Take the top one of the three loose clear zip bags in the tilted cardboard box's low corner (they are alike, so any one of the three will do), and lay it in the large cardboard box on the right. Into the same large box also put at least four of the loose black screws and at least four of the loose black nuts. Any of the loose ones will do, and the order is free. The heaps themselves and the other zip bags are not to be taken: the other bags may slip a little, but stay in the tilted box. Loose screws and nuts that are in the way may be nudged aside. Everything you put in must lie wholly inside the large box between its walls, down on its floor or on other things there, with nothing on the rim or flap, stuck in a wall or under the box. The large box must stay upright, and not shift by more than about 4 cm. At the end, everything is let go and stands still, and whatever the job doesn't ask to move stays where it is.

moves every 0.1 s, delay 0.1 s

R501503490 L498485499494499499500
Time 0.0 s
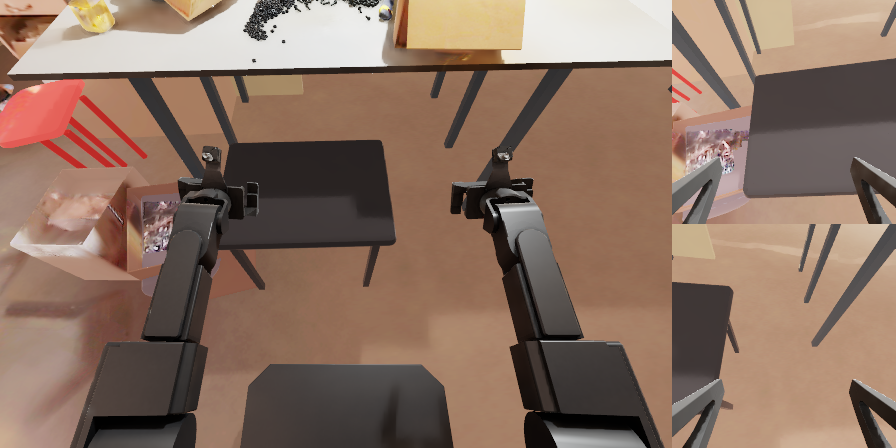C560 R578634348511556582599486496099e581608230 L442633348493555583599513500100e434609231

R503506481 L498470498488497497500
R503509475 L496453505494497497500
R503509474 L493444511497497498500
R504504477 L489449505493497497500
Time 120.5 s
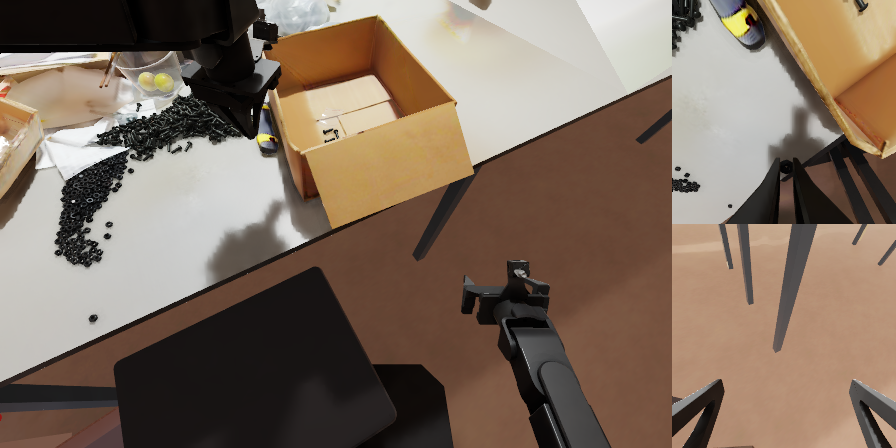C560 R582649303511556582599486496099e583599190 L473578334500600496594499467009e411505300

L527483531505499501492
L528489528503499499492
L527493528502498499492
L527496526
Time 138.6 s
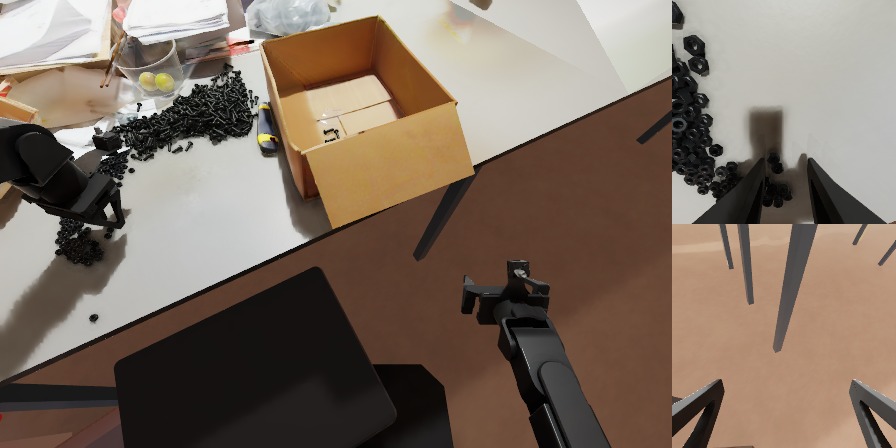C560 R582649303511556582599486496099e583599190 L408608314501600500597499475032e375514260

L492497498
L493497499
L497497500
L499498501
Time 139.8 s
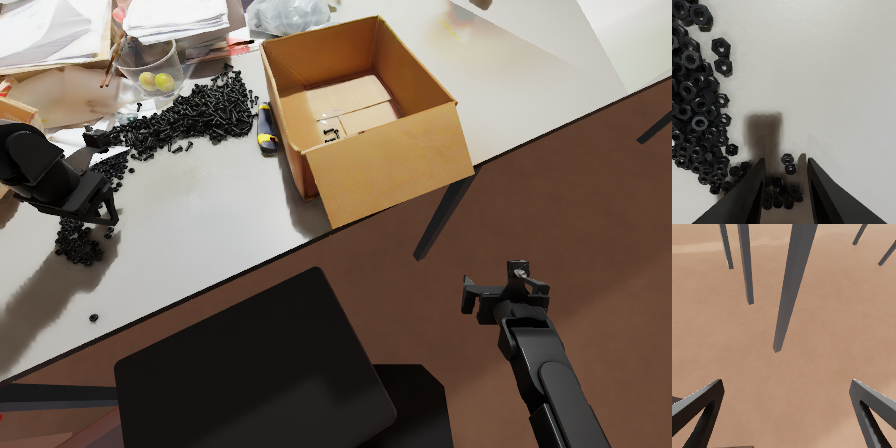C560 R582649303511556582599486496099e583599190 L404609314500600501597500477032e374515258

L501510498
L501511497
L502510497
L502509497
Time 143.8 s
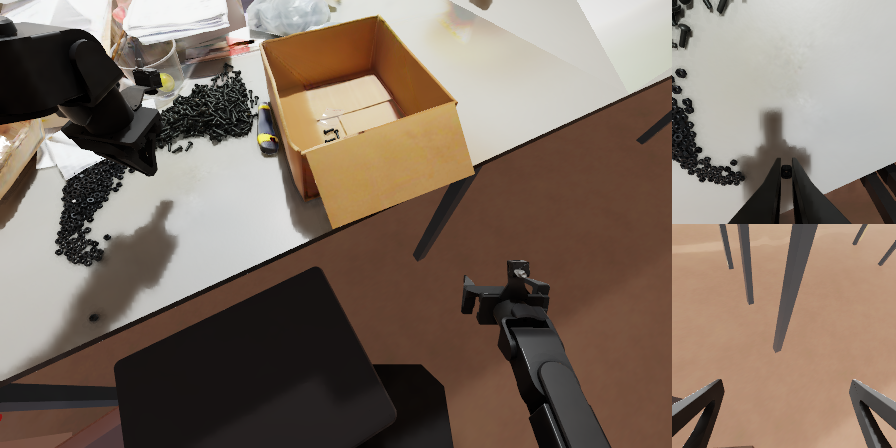C560 R582649303511556582599486496099e583599190 L433589328499600498598501479008e385512277

L531477518503501499493
L532478518503502499493
L532478520503502499493
L531478521e523483522
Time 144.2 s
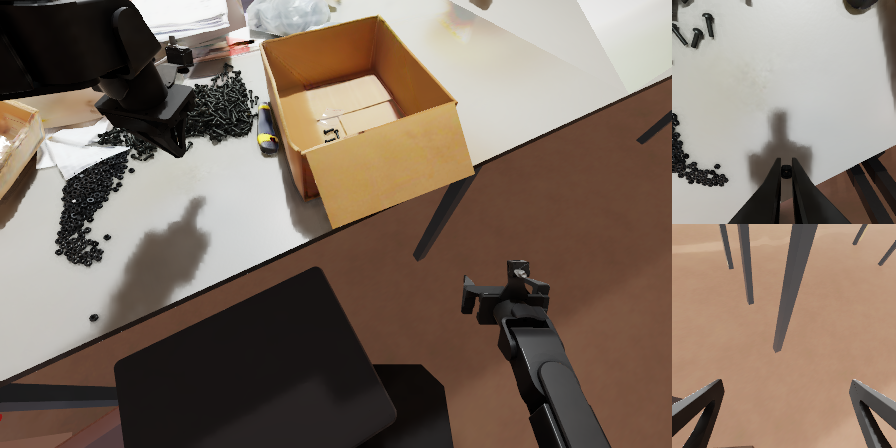C560 R582649303511556582599486496099e583599190 L445584332499600498597501476008e392509286

L530478522e525481522
L526479522503500501493
L527484519
L528485520
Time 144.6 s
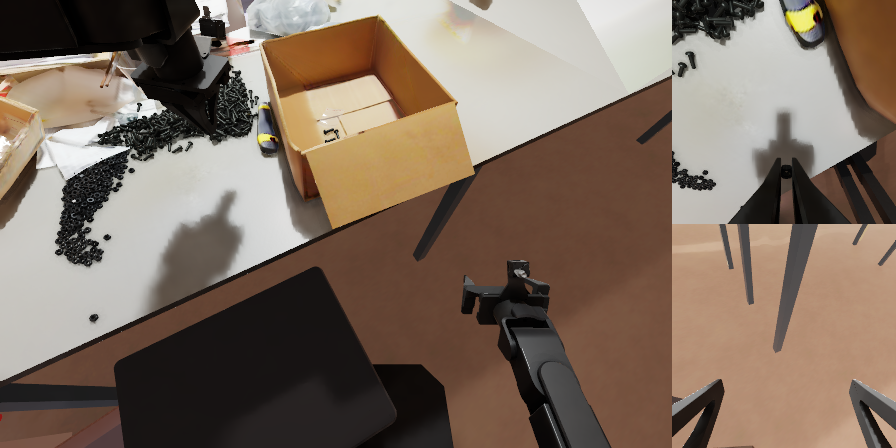C560 R582649303511556582599486496099e583599190 L456580338500600499597500476008e400506293

L531483522
L533481523503499499493e531484518
L533483523e533483517
L529484524504500501493
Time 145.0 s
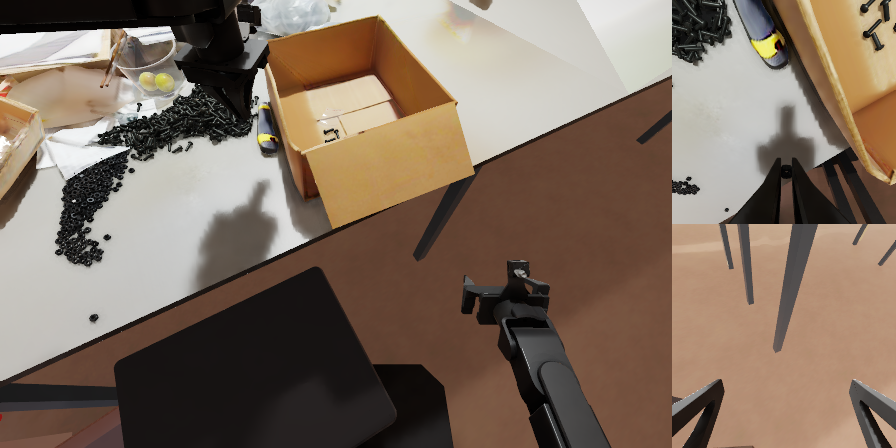C560 R582649303511556582599486496099e583599190 L469577343501600498597499476008e411504301

L528490521
L528492519
L530494519
L531497519e535494512
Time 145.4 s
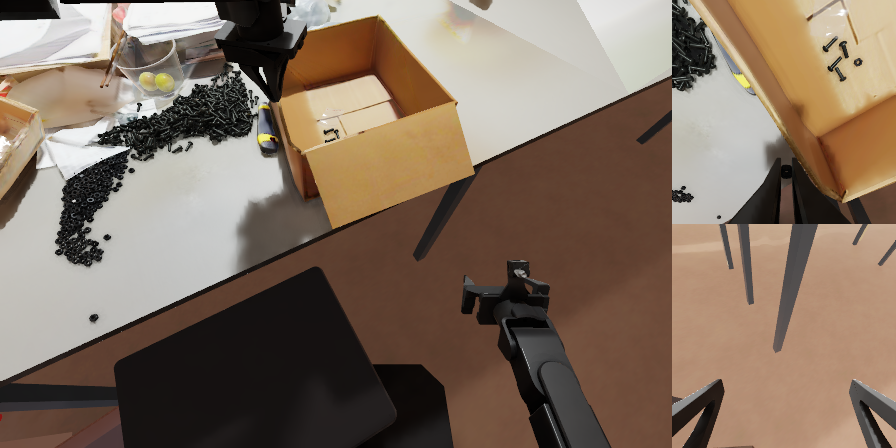C560 R582649303511556582599486496099e583599190 L481575351499600500597501476008e426502307

L531500519e536496512
L527503521
L527506521
L527513518
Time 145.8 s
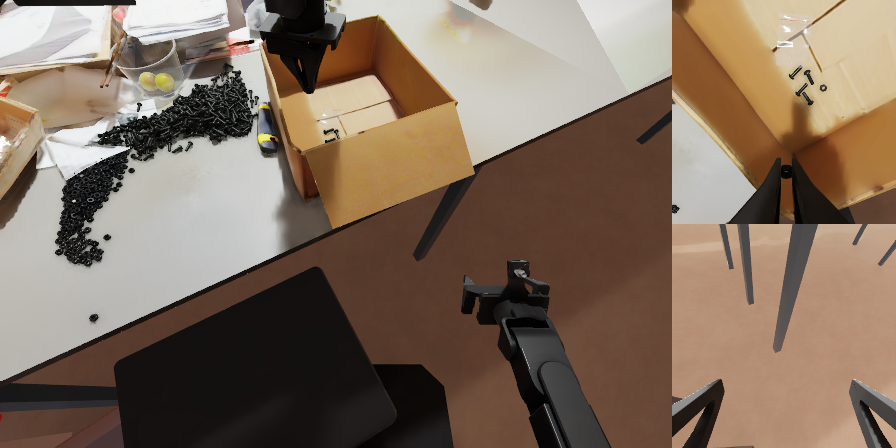C560 R582649303511556582599486496099e583599190 L494577358500600501597500476008e439504312

L525523514
L522526514
L516528513
L513530511
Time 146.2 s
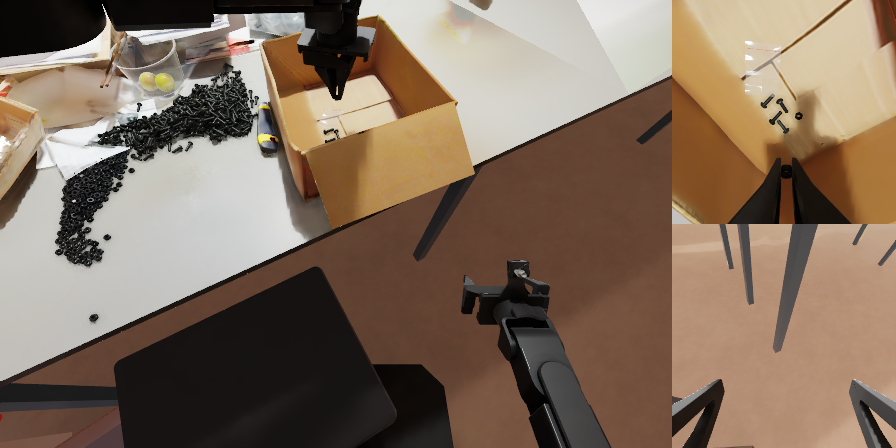C560 R582649303511556582599486496099e583599190 L504585362501600500597499475008e450509314

L508531508
L505527505
L502520504
L500515504
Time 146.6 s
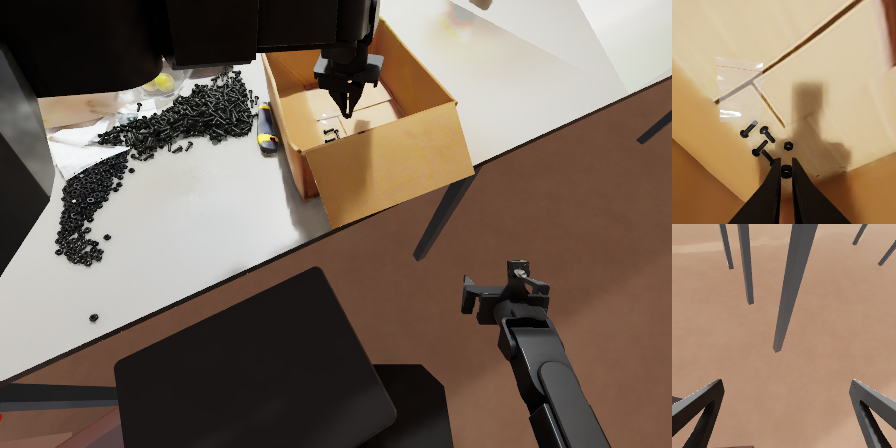C560 R582649303511556582599486496099e583599190 L507597364501600500597500476008e457517315

L500513504
L500512502
L500511501
L500509501
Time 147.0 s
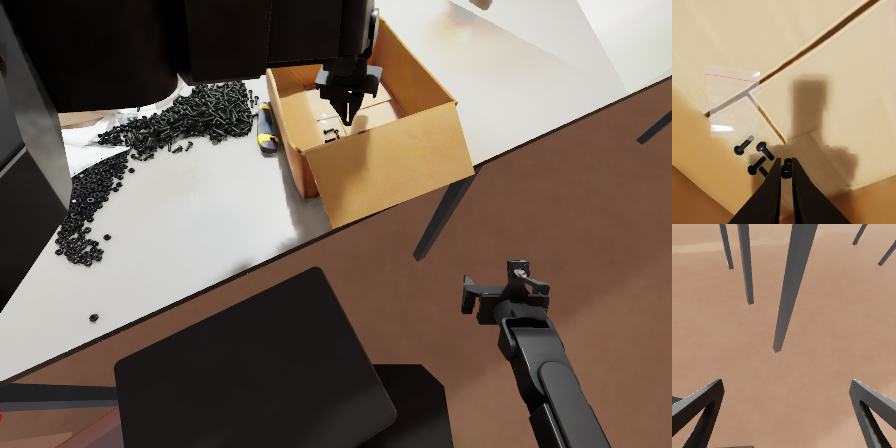C560 R582649303511556582599486496099e583599190 L508602365500600500597500477008e459521315

L500508501
L500508501
L500506501
L500505500
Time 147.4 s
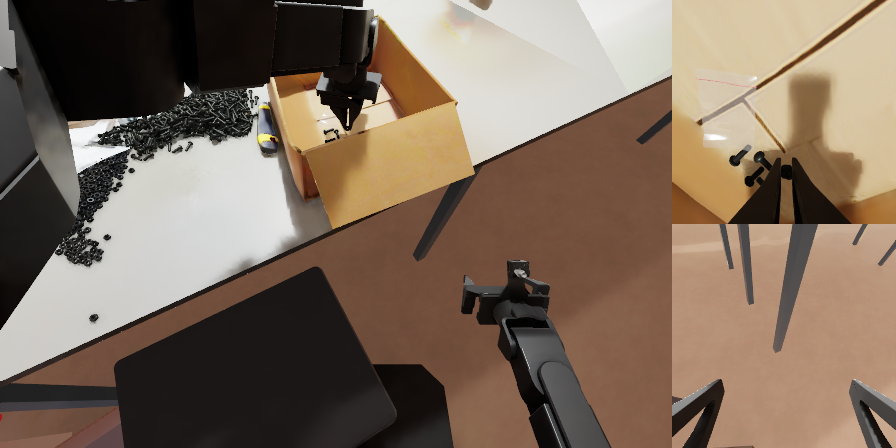C560 R582649303511556582599486496099e583599190 L508605365500600500597500477008e460523315

L500504500
L500503500500500501514
L500502500500500501511
L501501501500500500509
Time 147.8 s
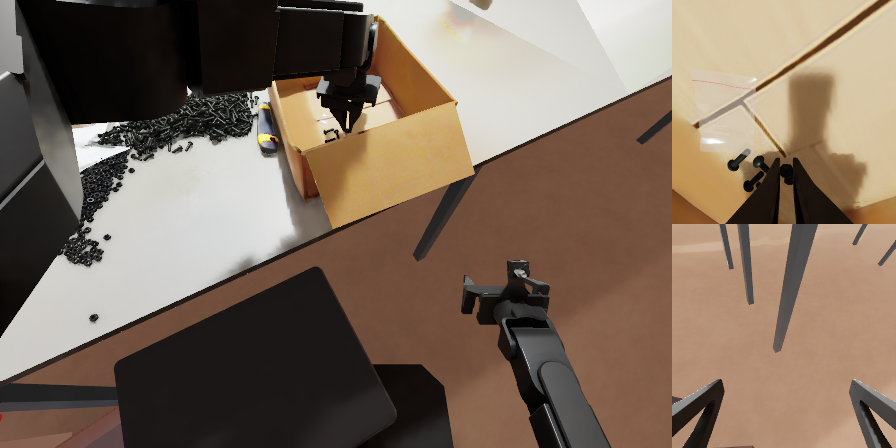C560 R582649303511556582599486496099e583599190 L508606365500600500597500477018e460523315

hold
hold
hold
hold
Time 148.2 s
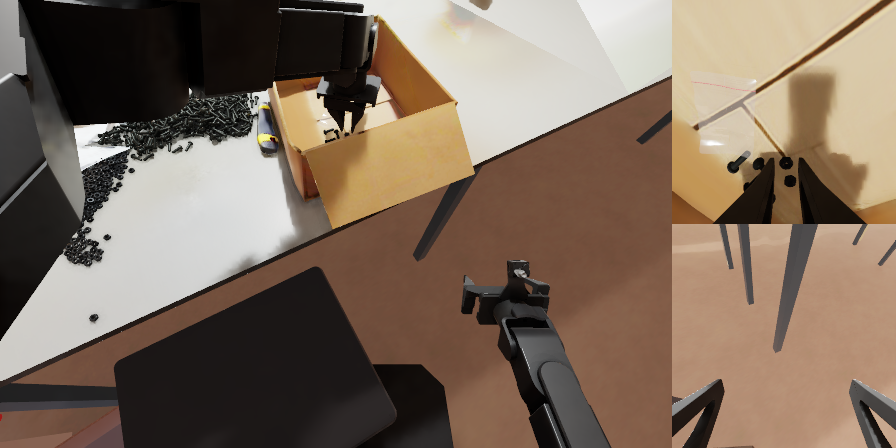C560 R582649303511556582599486496099e583599190 L508606365500600500597500477018e460523315

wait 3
L497476497
L494452495
L488434490
L476428491504500499500
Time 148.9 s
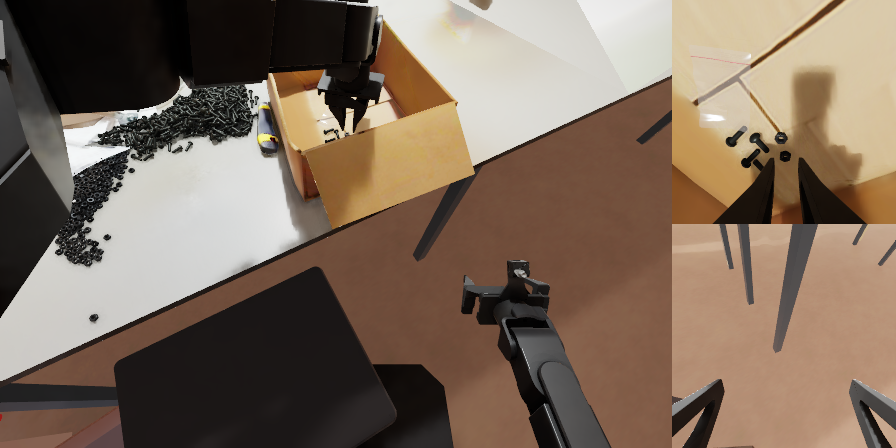C560 R582649303511556582599486496099e583599190 L507599362498600498597501477018e457519315

L473448483
L478467478
L479476475499503499500
L477476476500503499500
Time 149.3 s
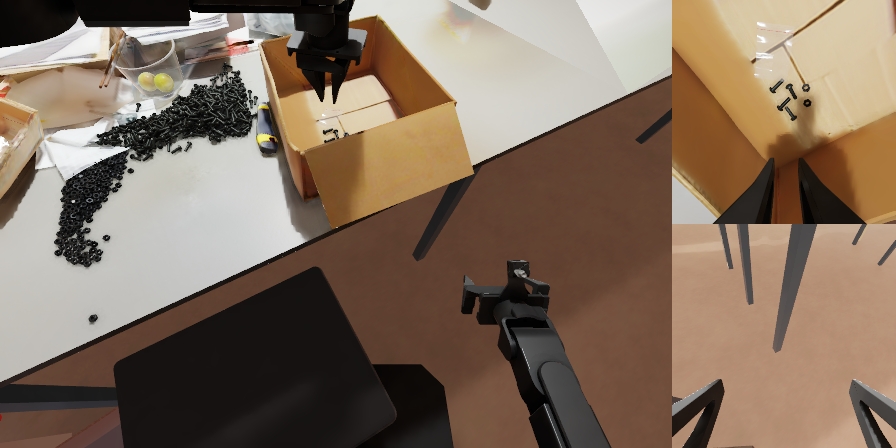C560 R582649303511556582599486496099e583599190 L497582354499600499597501477018e441506313

L474474479502502499500
L475476478501502498500
L475481475501503499516
L473483475501503499516
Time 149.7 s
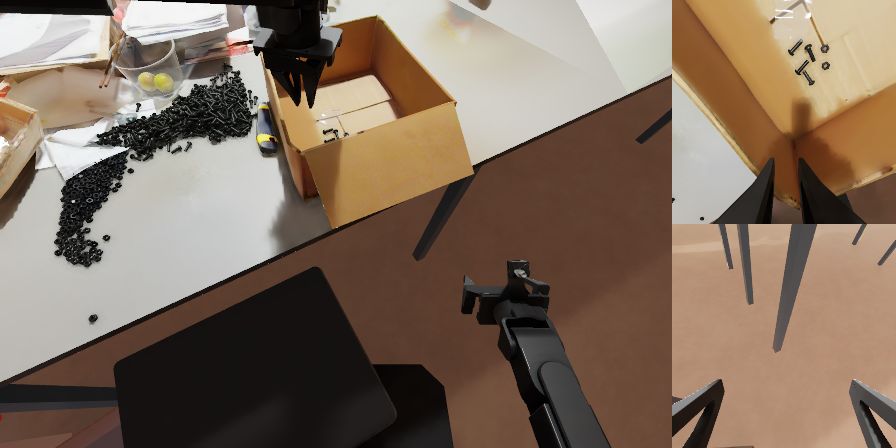C560 R582649303511556582599486496099e583599190 L489577347499600499597501476022e430502309

L473485475501503499509
L472487476
L472489475
L472490474501502500500
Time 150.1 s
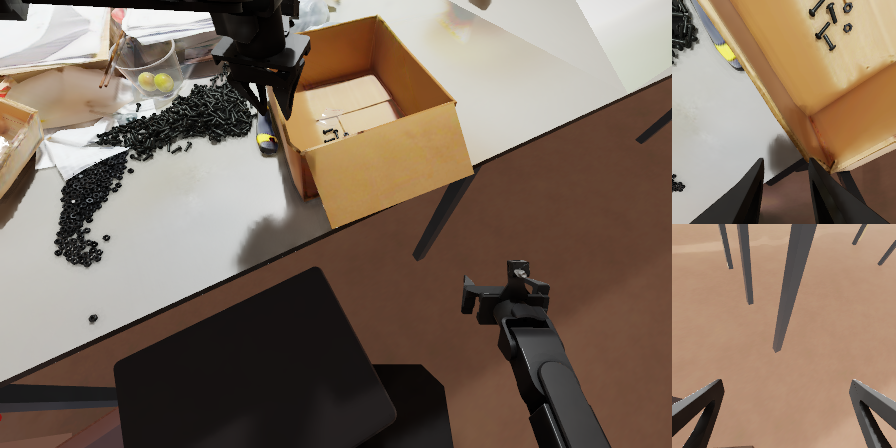C560 R582649303511556582599486496099e583599190 L479574338500600499597500474034e418500304

L471492473
L470493473501502500500
L471494474
L472495476501502500500
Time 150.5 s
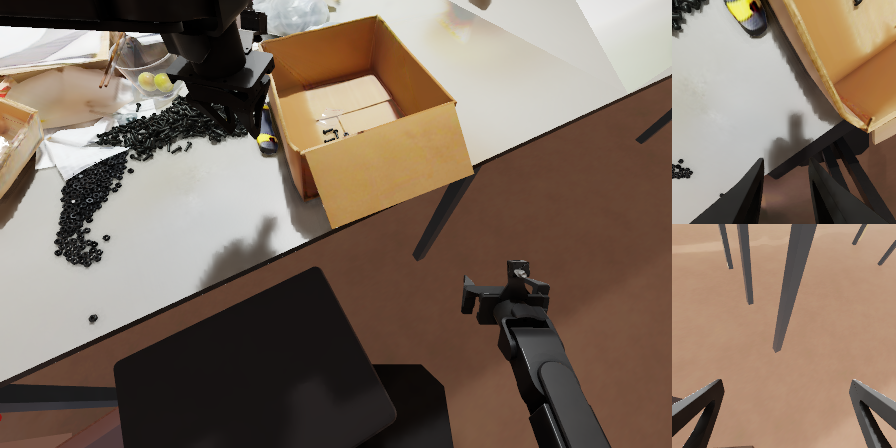C560 R582649303511556582599486496099e583599190 L468574327500600499596500472034e406499296

L474496475
L473497475502502500500
L472498475
L473498474
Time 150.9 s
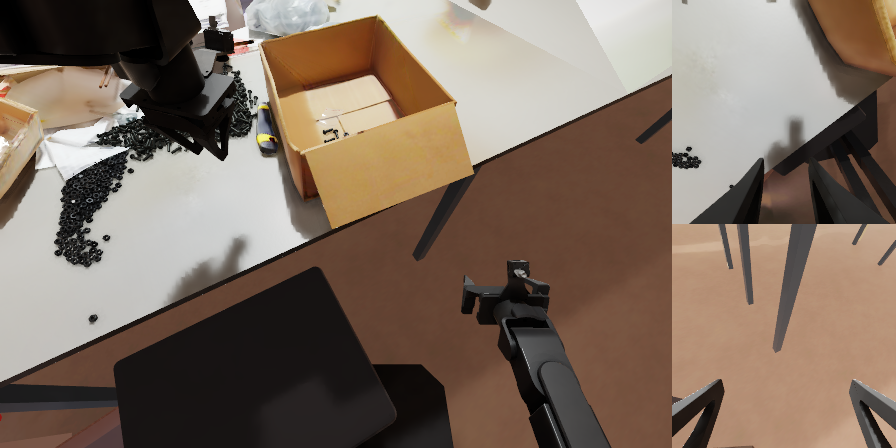C560 R582649303511556582599486496099e583599190 L459575319500600499595500470034e397498289

L474499475501502500500
L474499476
L473501474
L473502473500501499500
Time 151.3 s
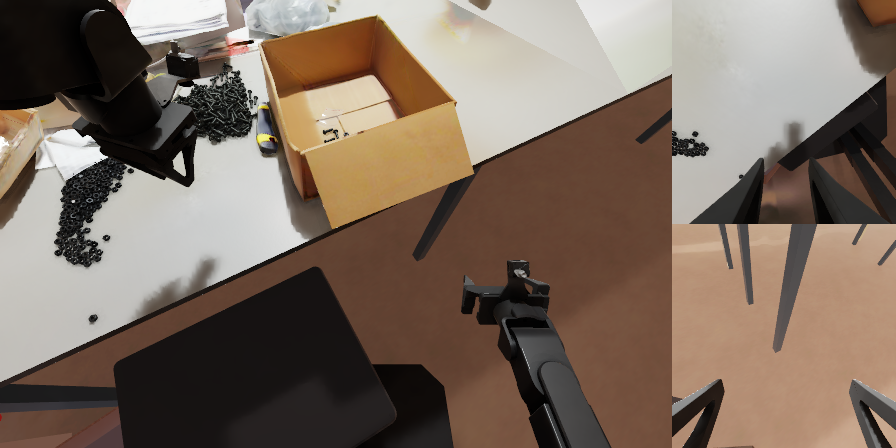C560 R582649303511556582599486496099e583599190 L448577309499600500595501468034e387499277

L473502472
L472502474501500500500
L475503474
L477505474500501499500e478512459
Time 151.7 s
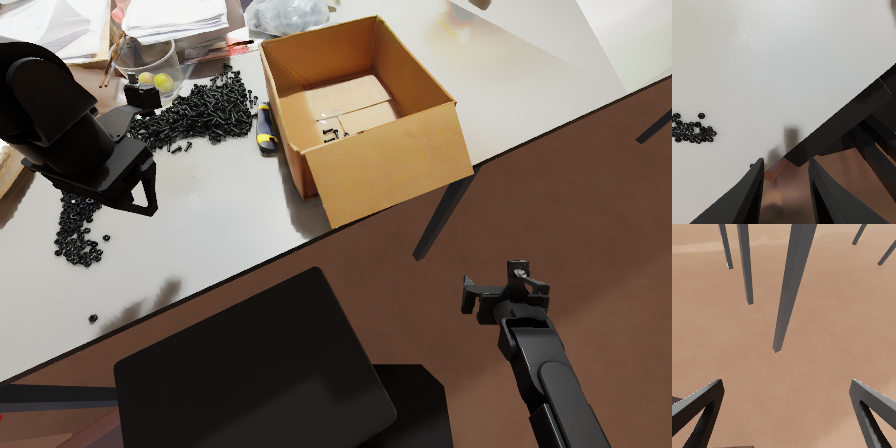C560 R582649303511556582599486496099e583599190 L439580301499600500594501466034e380501266

L476505474e479514455
L477510470499499498500
L477511471
L477513470499501499500
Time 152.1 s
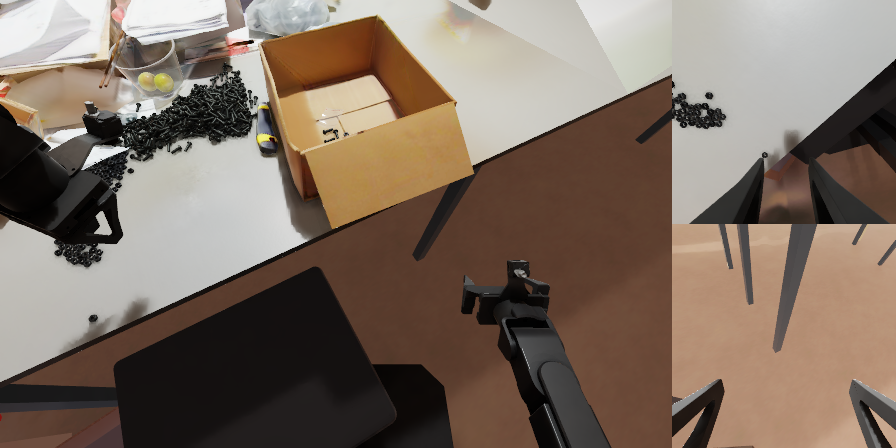C560 R582649303511556582599486496099e583599190 L428584292499600502593502463034e372505248

L476515469
L476515470
L478517471
L478518474
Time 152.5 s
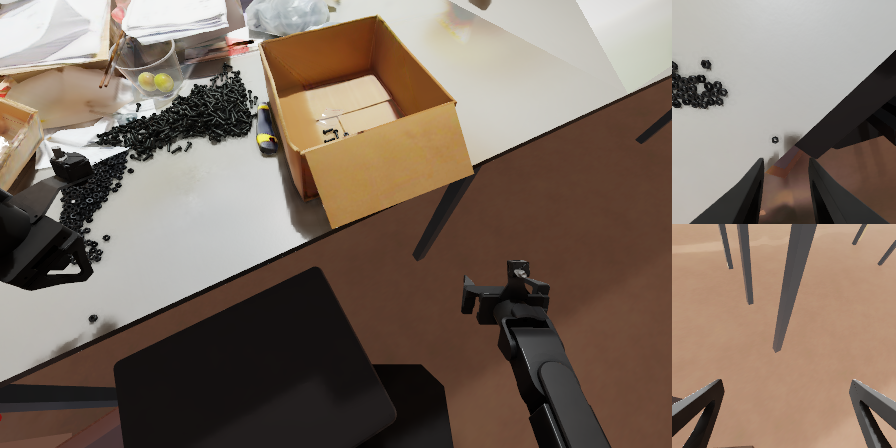C560 R582649303511556582599486496099e583599190 L420589283499600502592501461034e369508235

L486512482498498499500
L488514489498497500500
L491517492
L490519488
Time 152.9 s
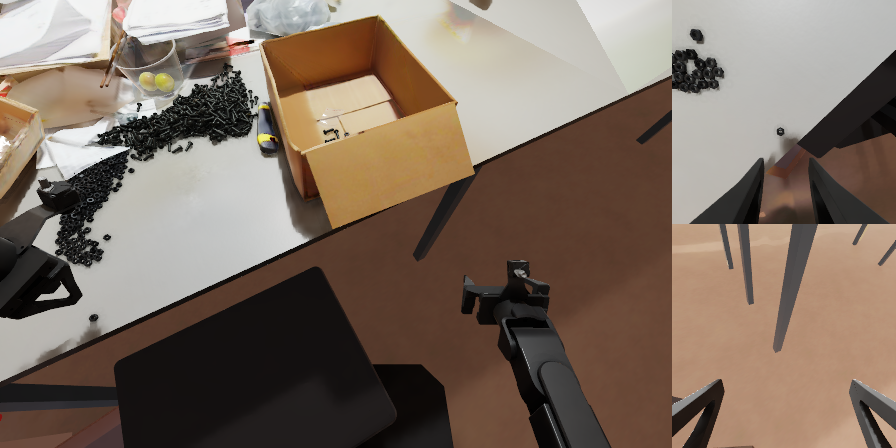C560 R582649303511556582599486496099e583599190 L415595278500600502592501461034e368509228

L492513491
L494510494
L496510496
L498510496
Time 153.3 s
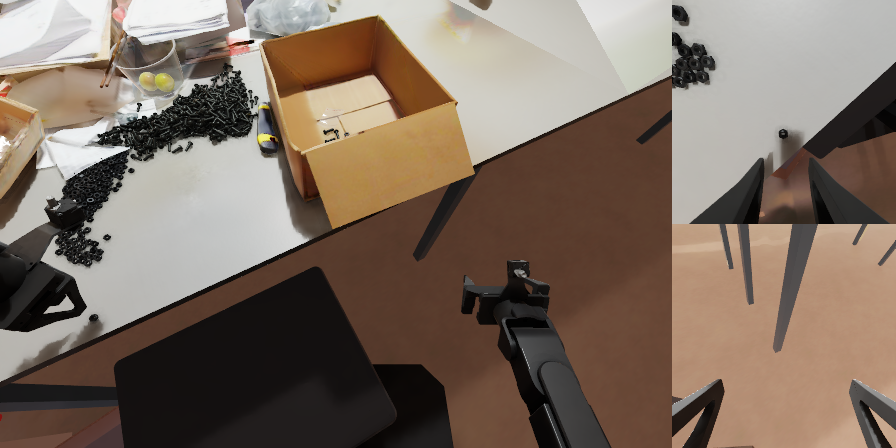C560 R582649303511556582599486496099e583599190 L413601276500600500592500462034e368509229

L498509497
L500508498
L499507498
L499507498
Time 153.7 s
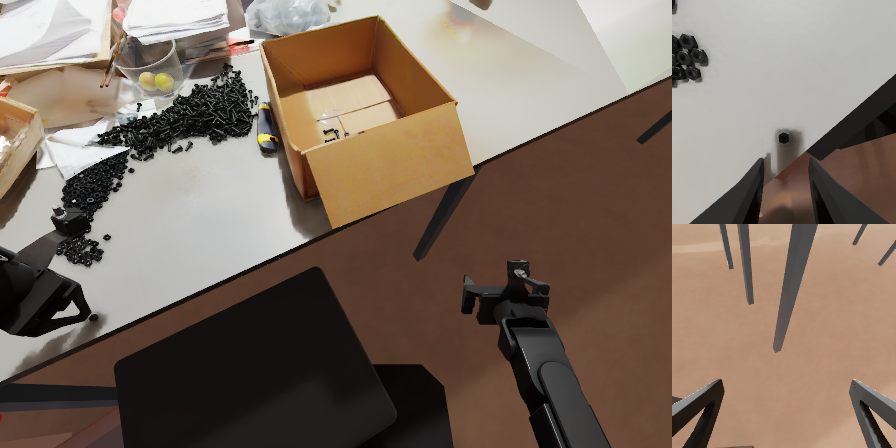C560 R582649303511556582599486496099e583599190 L413603275500600500593500462034e368509231

L499505499
L500503499
hold
hold
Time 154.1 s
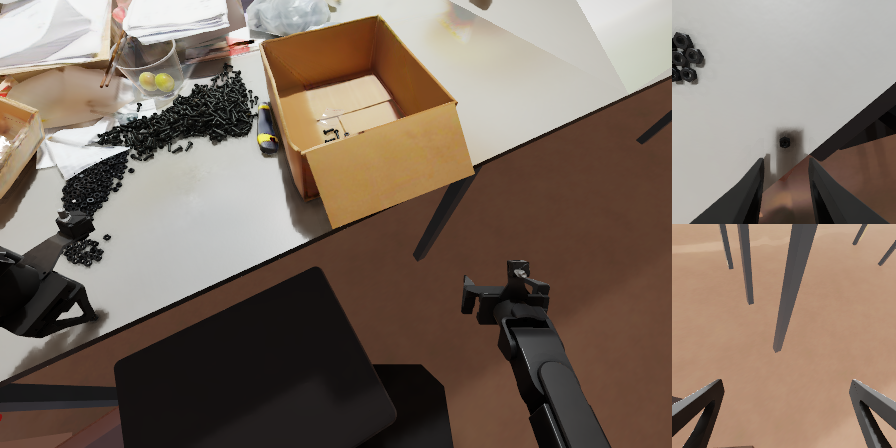C560 R582649303511556582599486496099e583599190 L412605275500600500593500462034e368510233

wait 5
L499505499
L499510499
L499512498
L499509499
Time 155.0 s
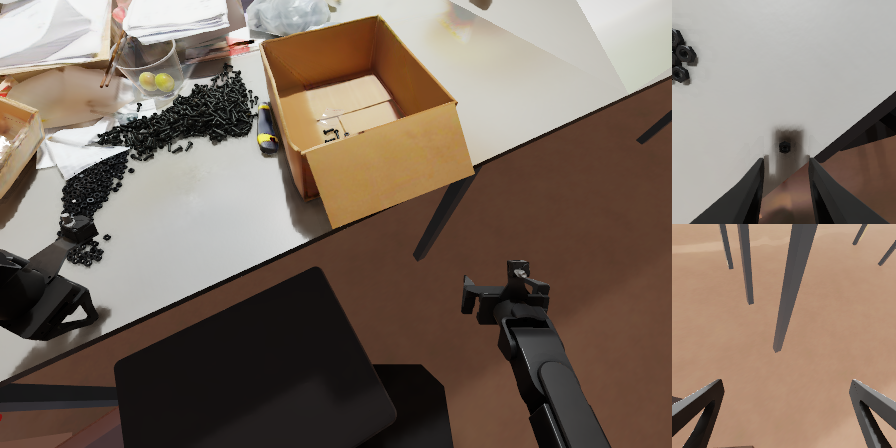C560 R582649303511556582599486496099e583599190 L412608275500600500593500463034e368510235

L499507500
L499507500
L500507500e500506502
L500504499e499505498
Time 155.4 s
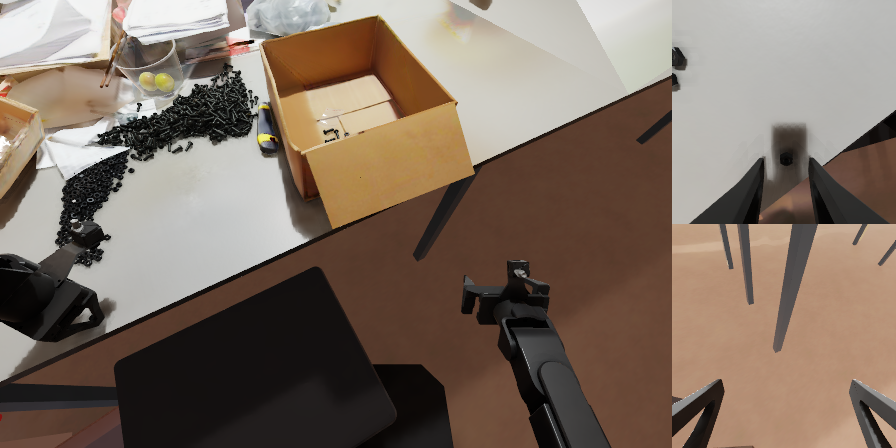C560 R582649303511556582599486496099e583599190 L412612274500600499593500462034e369511238

L499502501
L499499506
L499500504
L500499503
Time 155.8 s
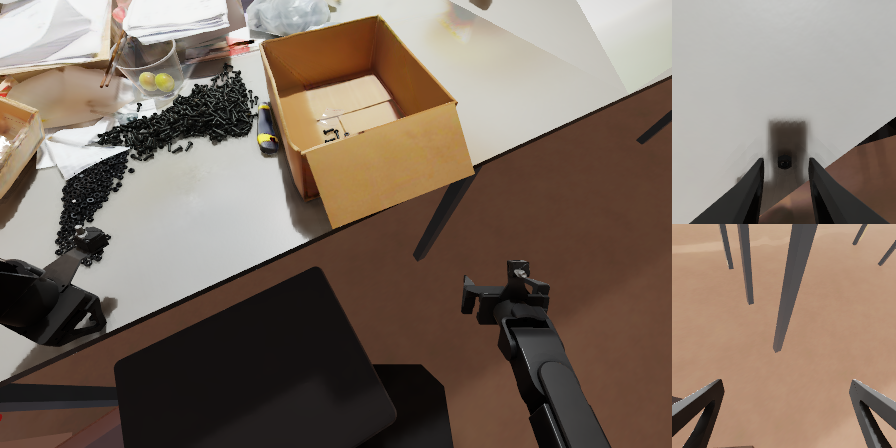C560 R582649303511556582599486496099e583599190 L412613274500600499593500463034e369512238

L500499503
L500499503
L500499503
L500499503
L500499503
L500499502
L499499502
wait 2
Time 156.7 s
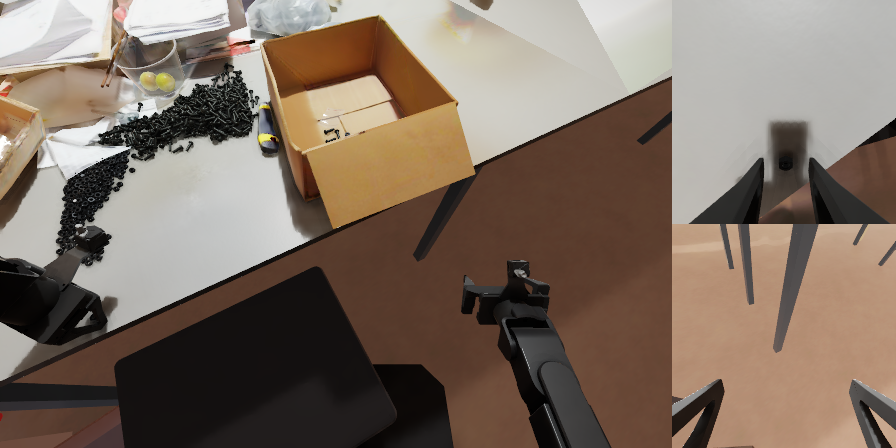C560 R582649303511556582599486496099e583599190 L412613274500600499593500462034e369513238

hold
hold
L500499500500500500466
L500499500500500500466
L500499500500500500482
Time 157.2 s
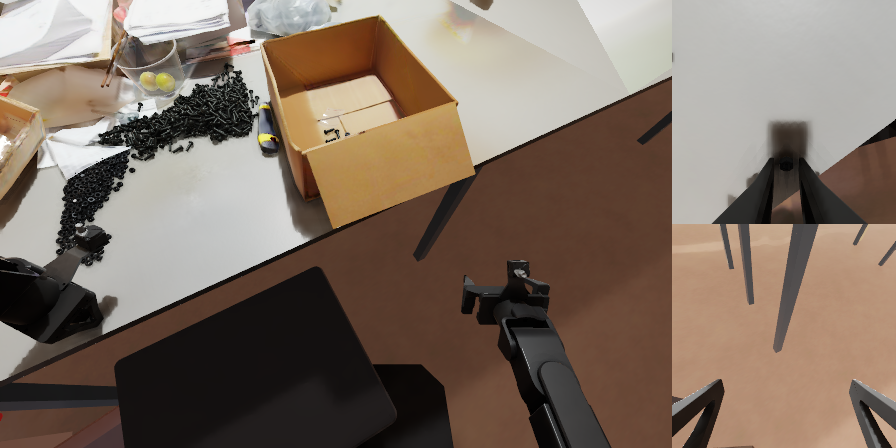C560 R582649303511556582599486496099e583599190 L412613275500600500593500462009e369512238

L500499499500500500492
L500499500500500500492
L500499500500500500492
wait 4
L506487505
L512474509
L521468519503500498492
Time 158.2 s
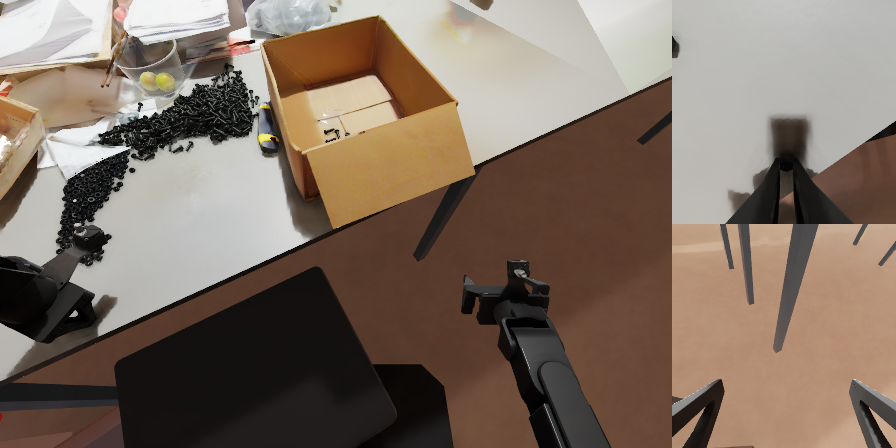C560 R582649303511556582599486496099e583599190 L412610275497600497593501464009e369512239

L527470522503501498492
L529475522502503498492
L533475524502504497492
L529477523502502499492
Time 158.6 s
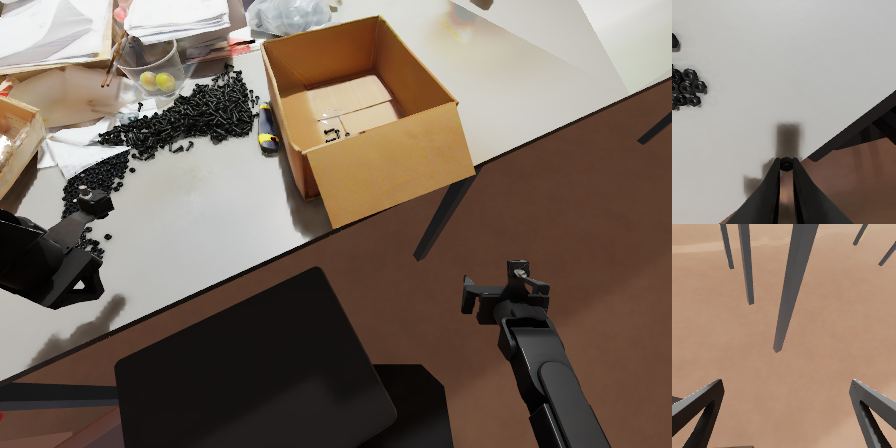C560 R582649303511556582599486496099e583599190 L419601282498600498594501465009e370512242

L529478523502503499492
L530480521501504498492e507505526
L528480522503503499492e508505525
L529485518
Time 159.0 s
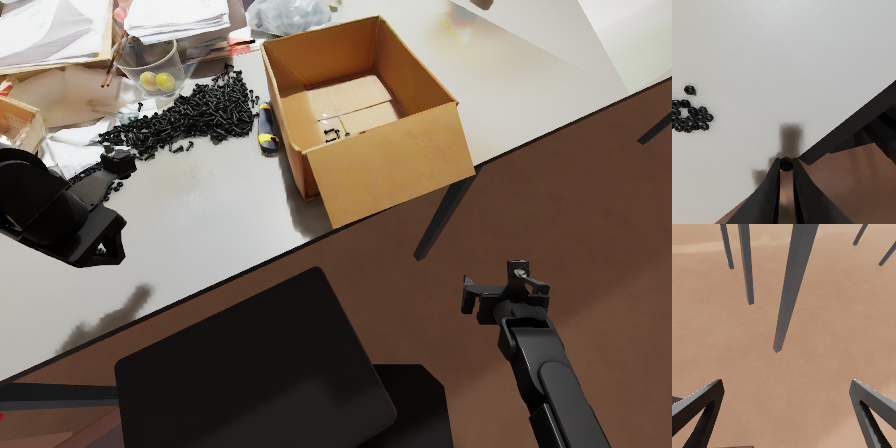C560 R582649303511556582599486496099e583599190 L428593292498600501594502465009e372513253

L530487514498503498492
L530483520500503498492
L528481527503501499492
L527483526
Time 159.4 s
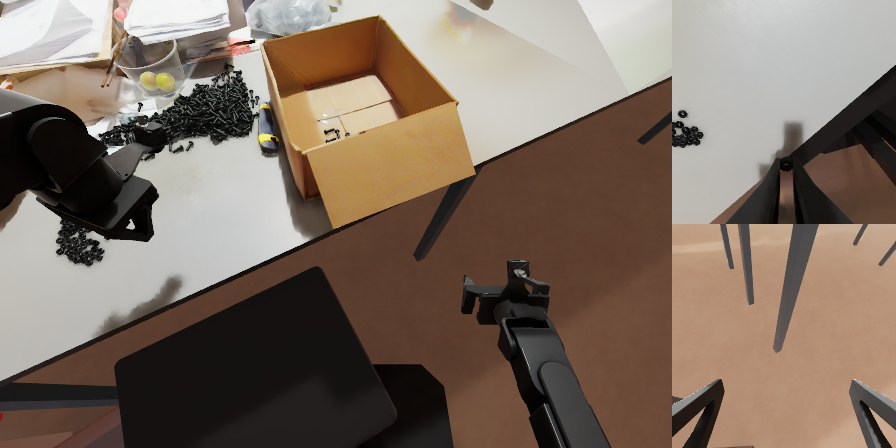C560 R582649303511556582599486496099e583599190 L441587299500600499593500463009e378514266

L526485525
L525485525e521486532
L525485526e523483531
L523485527
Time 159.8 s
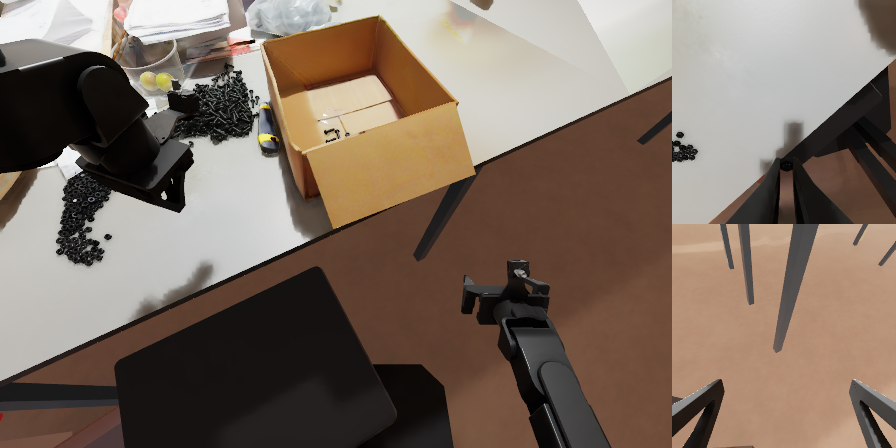C560 R582649303511556582599486496099e583599190 L451582308501600500593499463009e386512278

L523489523
L525489524
L526486527
L526487527e528482524
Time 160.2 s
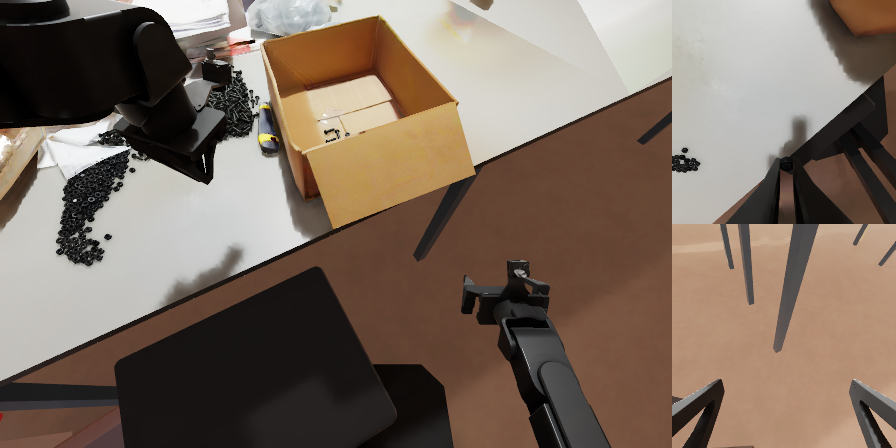C560 R582649303511556582599486496099e583599190 L459580315500600499593499463009e393509287

L525488526e529480523
L522489528502500502492
L523493524
L525494524
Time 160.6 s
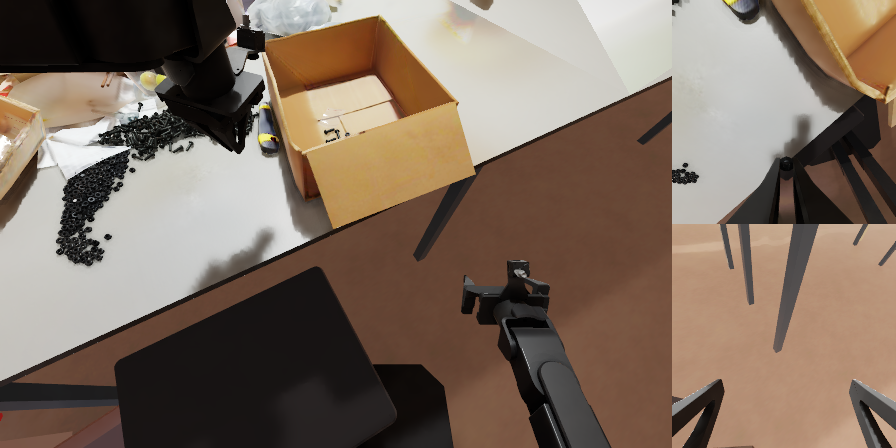C560 R582649303511556582599486496099e583599190 L469576325501600500593499463009e404505296

L527493526
L528493527e533486517
L528494527e533485516
L524494530503500502492
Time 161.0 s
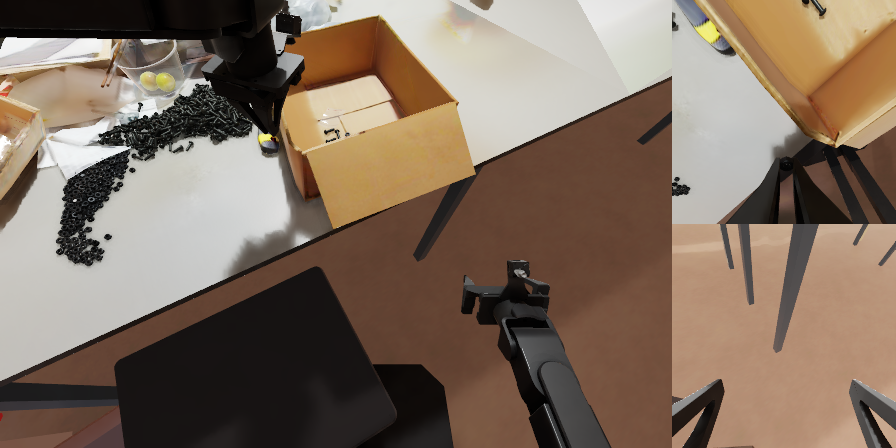C560 R582649303511556582599486496099e583599190 L482575334501600498593498462009e417503303

L525498528
L525502526
L525505525
L525509524e535500512
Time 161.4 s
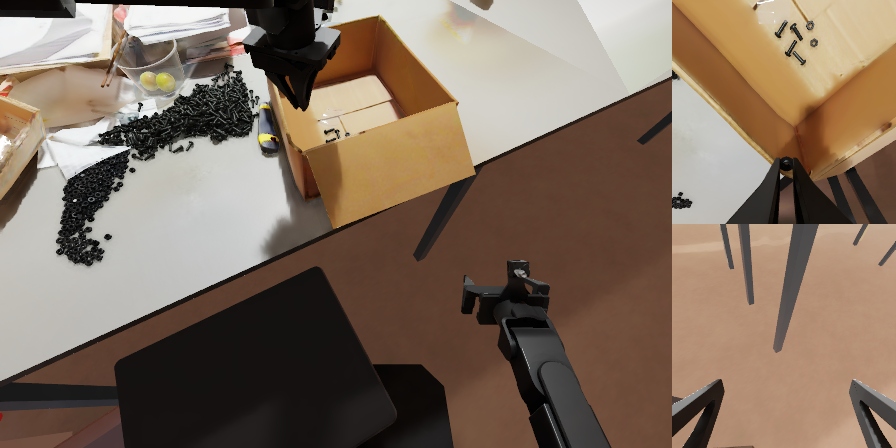C560 R582649303511556582599486496099e583599190 L492573345501600501592499462009e429502309

L525514522e536503511
L521518522
L522520523
L519528520
